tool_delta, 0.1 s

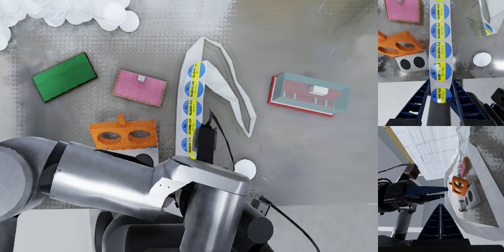R 45 702 -123, -67 -12 73, -16 99 1, 0. L 28 707 -76, -10 99 8, 99 11 -12, 51. Camera 839, 4 100 6, 100 -4 0

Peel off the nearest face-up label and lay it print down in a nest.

R501495478500500500499 L500500500500500500488
